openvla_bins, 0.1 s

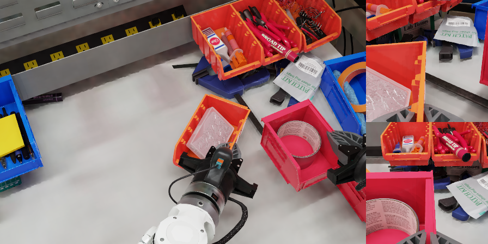R 271 28 825, -41 -47 78, 90 -34 27, 2. L 95 52 893, 38 -50 78, 90 40 -18, 3. Camera 845, 0 -57 -82

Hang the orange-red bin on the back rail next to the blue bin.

128 128 128 128 128 128 0 128 129 130 128 128 128 0
